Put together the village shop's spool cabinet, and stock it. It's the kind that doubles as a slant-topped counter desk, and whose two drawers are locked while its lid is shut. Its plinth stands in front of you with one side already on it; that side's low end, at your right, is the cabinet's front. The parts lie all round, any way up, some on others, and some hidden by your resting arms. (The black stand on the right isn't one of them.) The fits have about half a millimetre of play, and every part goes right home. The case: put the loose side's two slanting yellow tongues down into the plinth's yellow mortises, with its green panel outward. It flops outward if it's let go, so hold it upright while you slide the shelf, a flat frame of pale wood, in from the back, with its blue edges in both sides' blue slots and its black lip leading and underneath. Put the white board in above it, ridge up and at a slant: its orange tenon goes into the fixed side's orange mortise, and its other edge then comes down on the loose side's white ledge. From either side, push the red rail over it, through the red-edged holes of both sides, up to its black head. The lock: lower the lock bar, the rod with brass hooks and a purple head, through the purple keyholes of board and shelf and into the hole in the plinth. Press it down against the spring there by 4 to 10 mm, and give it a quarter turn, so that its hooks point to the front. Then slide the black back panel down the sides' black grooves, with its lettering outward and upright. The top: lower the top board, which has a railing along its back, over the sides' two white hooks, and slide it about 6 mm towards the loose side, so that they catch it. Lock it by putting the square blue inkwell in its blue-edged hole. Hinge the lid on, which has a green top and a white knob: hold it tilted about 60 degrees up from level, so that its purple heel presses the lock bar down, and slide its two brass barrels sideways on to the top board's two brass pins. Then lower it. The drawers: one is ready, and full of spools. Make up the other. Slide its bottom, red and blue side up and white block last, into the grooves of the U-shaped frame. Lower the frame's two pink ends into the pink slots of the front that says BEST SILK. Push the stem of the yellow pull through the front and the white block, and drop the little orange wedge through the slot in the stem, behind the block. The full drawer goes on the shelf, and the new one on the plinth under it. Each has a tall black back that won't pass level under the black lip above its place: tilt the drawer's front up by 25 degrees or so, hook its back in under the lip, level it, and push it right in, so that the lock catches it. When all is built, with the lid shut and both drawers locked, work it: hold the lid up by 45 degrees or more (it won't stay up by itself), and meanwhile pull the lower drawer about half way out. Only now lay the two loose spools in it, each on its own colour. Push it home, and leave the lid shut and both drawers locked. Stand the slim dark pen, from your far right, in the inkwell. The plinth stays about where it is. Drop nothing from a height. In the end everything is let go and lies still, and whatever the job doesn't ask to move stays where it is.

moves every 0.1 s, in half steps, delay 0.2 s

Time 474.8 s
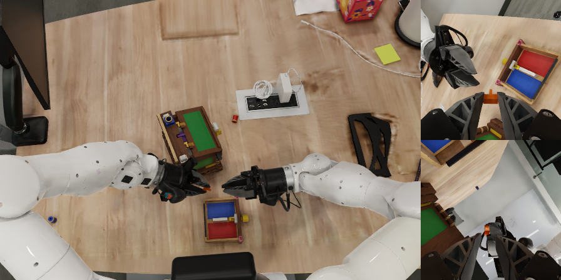C566 R507751327401507487507441420019e606691294 L495752327573568496440562450017e412646293

hold
R514512493466516492500 L506508494510516503490
R527524488435532484500 L513516489522532505490
R535526480425540483500 L523526481534550508490
R533522482425540483500 L530532476543562511490
R533522482425540483500 L534536472547570511490
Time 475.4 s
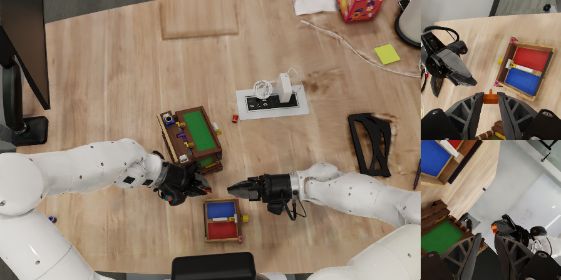C566 R511755327401513499490419442019e610690287 L496754325570571493431565469017e414647295

R533520482427540483500 L534538472547572511490
R531520482427540483500 L534538472545570513490
R531518482427540483500 L534538472545570513490
R529518482427540483500 L534538468547572511490
R529518484429540485500 L532538466547572513490
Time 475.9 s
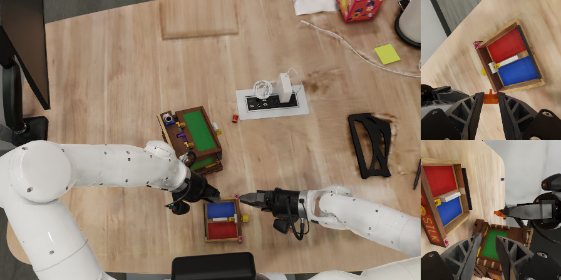C566 R520763323409538518464408516019e619686270 L503763320554583488428554543017e425648301

R529518484429540485500 L530540468547572513490e595482514
R529518486429540483500 L532540470547572513490e606482509
R529516486427538483500 L522542473543566515490
R529518486429538483500 L519538477537558512490
R523516491443532484500 L513536485524536508490
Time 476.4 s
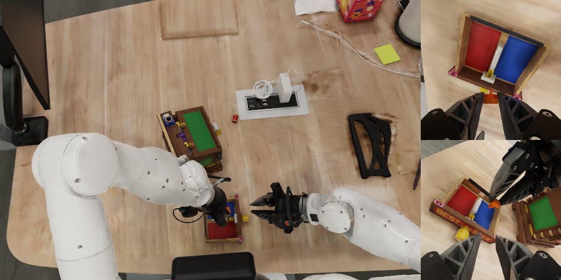C566 R529770317425564514472450582019e621684260 L511772315540592498470516594017e445646305

R518514493453524487500 L509536489512520505490
R514510495462518492500 L502524494504508502490
R512508499472514492500 L502508496
R506504500486508495500
hold
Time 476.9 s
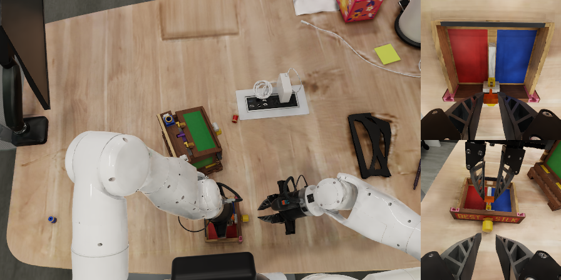C566 R534774314434575498490494599019e620684265 L513779313535594503493499600017e456648307

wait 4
L502504500
L504508500500500502490
L504512502
L504512502
L500512500
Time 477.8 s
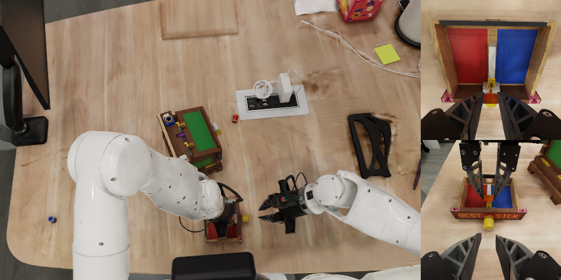C566 R534775314435576496494500600019e620683266 L514780313535594503493499600017e457649307

L498514500
L500508500
L500504502
hold
hold
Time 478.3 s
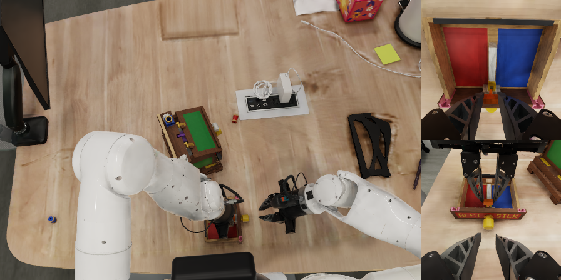C566 R534775314435576496494500600019e620683266 L514783313535594503493499600017e458651308

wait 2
L498500500500502502490
hold
L500500500
L500500500500500502490
L500504500
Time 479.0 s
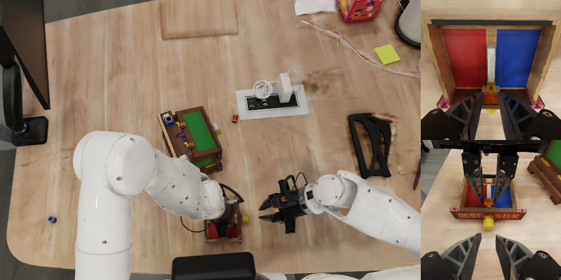C566 R534775314435576496494500600019e620683266 L514783313534594503493499600017e458651308

L500504500
L500506500
L500508500
L500504500
hold
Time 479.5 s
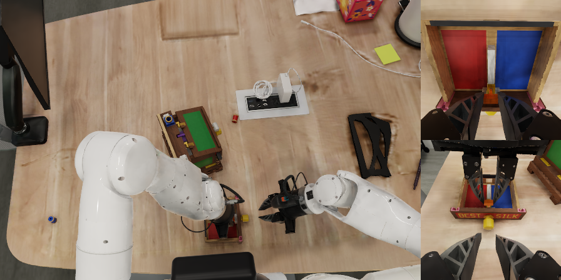C566 R534775314435576496494500600019e620683266 L514784313533594503493500600017e459651308

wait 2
L500504502
L500510502
L502512500
L502512500
L500508500
hold
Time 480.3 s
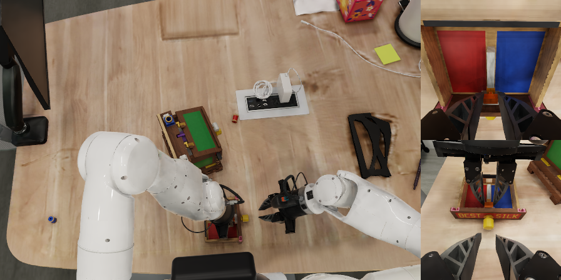C566 R534775314435576496494500600019e620683266 L514786313533594503493499600017e459653309

hold
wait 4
L500500500500502500514
L500500500500502500510
L500500500500500500508
hold
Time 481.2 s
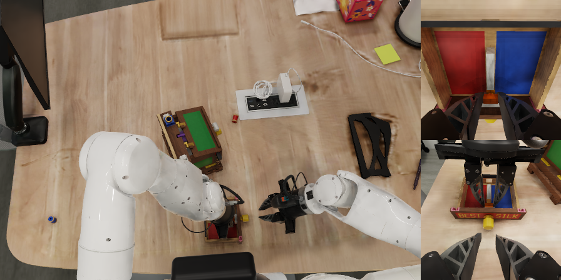C566 R534775314435576496494500600019e620683266 L514787313533594503494499600022e459653309

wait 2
L494480498
L488462497
L484450501
L482448503
L490468503
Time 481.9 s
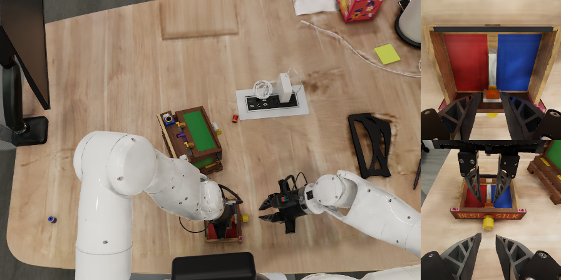C566 R534775314435576496494500600019e620683266 L512782312533594502494499600026e458650308

L498486504
hold
hold
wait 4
R484494499502500474517 L479462509488464495500
R468486498503500448517 L461426520477428490500
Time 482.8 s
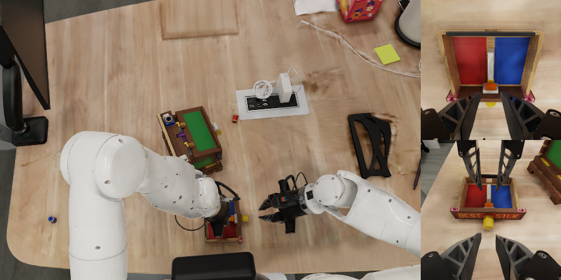C566 R534775314435576496494500600019e619683268 L511777313533594503494499600026e453644304

R450480495505492450510 L443414538473414486500
R454494495505492456500 L435420544473416484500
R468510494504494470500 L423438549473416484500e405468446
R477520490501494486500 L417450551471416484500e419476447
R493518492 L409464552469416486500
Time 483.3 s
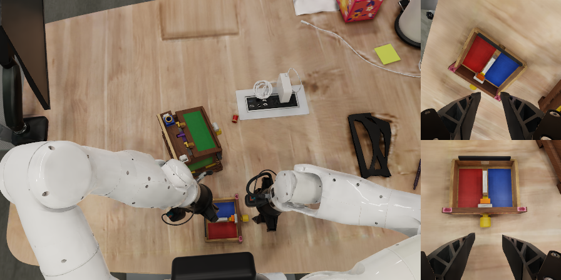C566 R529774315470595499496499600035e613680284 L498762318539592504437524574026e434637297

R496506496 L408470556469418484500
L408478558467420484500
L404482558467418484500
L402486556465420484500
Re496488504 L402488554463420482500
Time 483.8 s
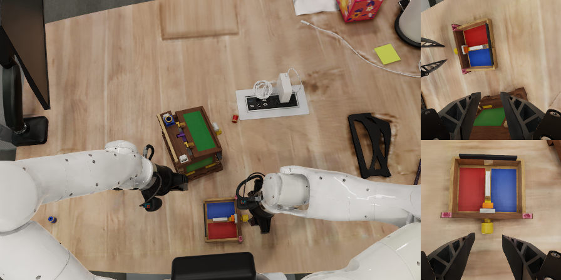C566 R527776314474596499494500600035e609680291 L476754329547588507412547502026e416635286

Re496486506 L402488556461422481500e490504495
L400490554459424483500e504502506
L398492554459426485500
L401494550457428483500
L399494548455430483500
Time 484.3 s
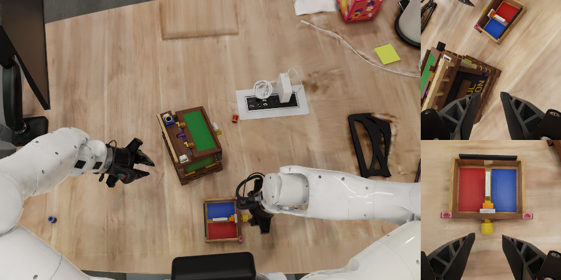C566 R527776314474596499494500600035e609679291 L453751342556582512447546429026e411638283

L399494548453430483500
L409490544457436483500e467542508
Re496488504 L417490539461444483500e458544499
Re496486506 L440488528471458486500
L457494519481472491500
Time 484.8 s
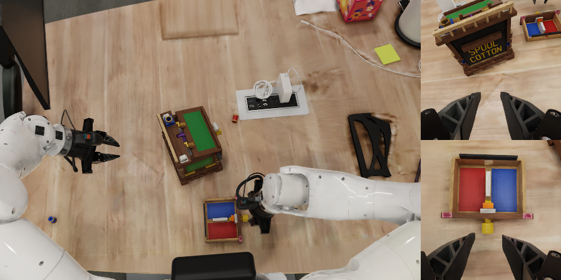C566 R527777314474596498494500600035e609678291 L430747354561578516509513401026e409643287

L479498509490486495500
L490502501
hold
hold
hold
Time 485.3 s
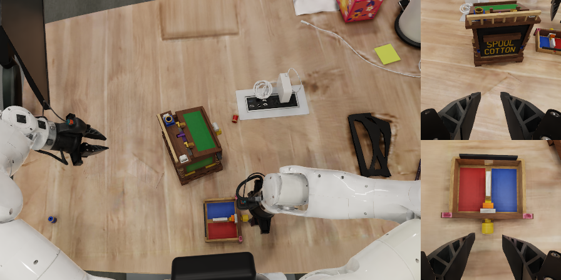C566 R527776314474596499494500600035e608677293 L423746357563576517526500404026e405648287

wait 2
R494526498
R486552497
R486560493
R489552491
R490538495
R492528497
R494514500500500500465
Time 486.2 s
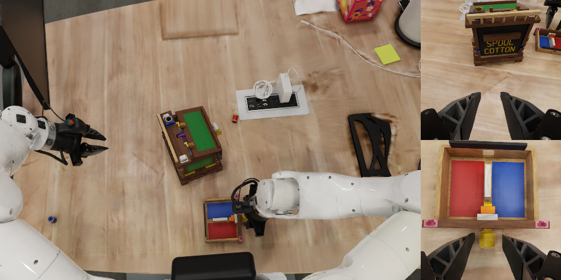C566 R524787314474596499494500600035e604682297 L423746357563576517526500404026e405648287

R498504500500500500464
R500500500500500500478
R500500500500500500481
R500500500500500500481
R500500500500500500481
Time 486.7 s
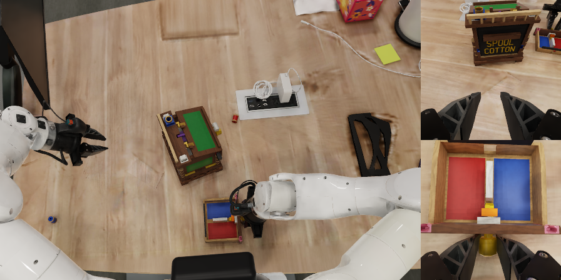C566 R523790313474596499494500600020e603683299 L423746357563576517526500404026e405648287

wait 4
R504462502500498498490
R508426504500496496490
R542426533504492494490
R579446551507490490490
R593468578507494486490
R584478596507494488490
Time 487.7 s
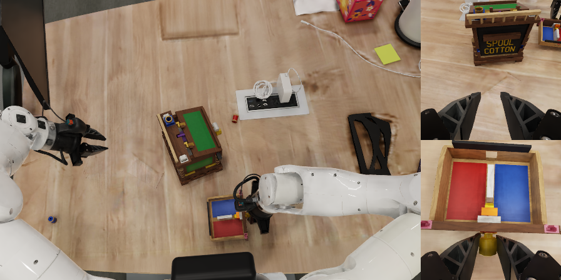C566 R529779315478597497488501599020e605676296 L423746357563576517526500404026e405648287

R565482612507492486490
R549482617505492486490
R534480622505490486490
R528478628507490486490
R518478629507490486490
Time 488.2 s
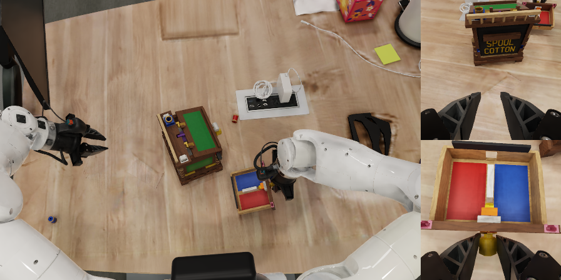C566 R546774339489599498481500598020e603668297 L423746357563576517526500404026e405648287

R512480625505490486490
R502482624505490486490
R494482626505490486490
R465484614505488486490
R439484602505488486490
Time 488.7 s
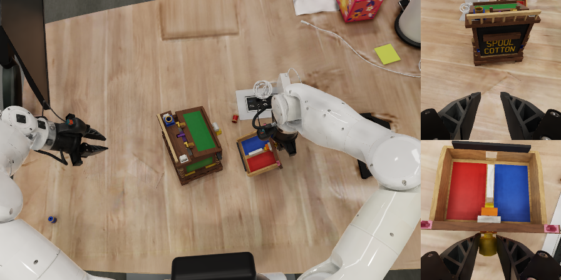C566 R550769370501600501471499596020e585667310 L423746357563576517526500404026e405648287

R414490565505490488490
R403494538505492488490
R419498509501492492490
R442498496
R474498496e494506502
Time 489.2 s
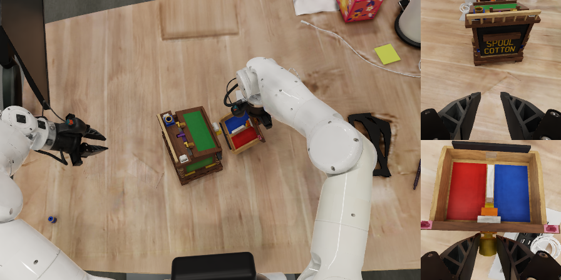C566 R534766387512599504464500593020e562671320 L423746357563576517526500404026e405648287

R488498499e502506500
R496500500
hold
hold
hold
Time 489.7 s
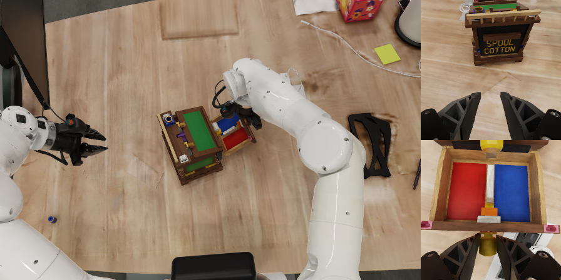C566 R529766387512599504462500593020e558673321 L423746357563576517526500404026e405648287

hold
R494500500500498502490
R488500497500496504490
R484502495500496504490
R482502495498498504490
R482500495
R484500495
R490500495
R494500496
